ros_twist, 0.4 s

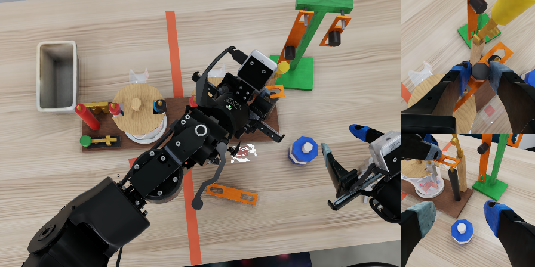R 246 -249 192, 84 37 -40, 40 -92 0, 48. L 357 -143 162, 52 -57 -64, -74 -68 1, 18. Camera 132 -15 817, 24 -4 -97, -15 -99 0

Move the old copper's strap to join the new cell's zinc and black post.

right_twist: {linear: {x: 0.000, y: 0.000, z: 0.000}, angular: {x: 0.00, y: 0.00, z: 0.00}}
right_gripper: {position: 0.050}
left_twist: {linear: {x: -0.002, y: 0.000, z: -0.002}, angular: {x: 0.00, y: 0.00, z: 0.00}}
left_gripper: {position: 0.000}
